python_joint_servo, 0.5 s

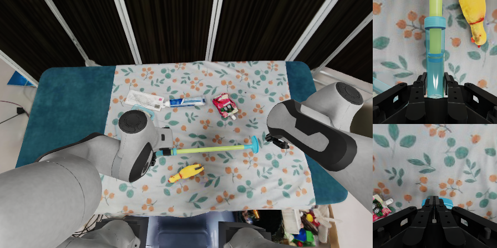R joints 3 -11 -16 -153 9 139 19, 391 -312 152, -2 17 -99, -99 -11 0, 1. L joints -5 -11 -17 -166 -9 156 24, 322 131 91, 0 0 -100, -99 -13 0, 26. Camera 141 -4 869, 37 1 -93, 5 -100 1
right.servo_j([0.047, -0.197, -0.271, -2.673, 0.165, 2.424, 0.326])
right.gripper.move(0.001)
left.servo_j([-0.084, -0.192, -0.301, -2.906, -0.151, 2.720, 0.411])
left.gripper.move(0.026)

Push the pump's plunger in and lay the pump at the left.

right.gripper.move(0.000)
left.servo_j([-0.044, -0.186, -0.265, -2.885, -0.119, 2.705, 0.473])
left.gripper.move(0.000)
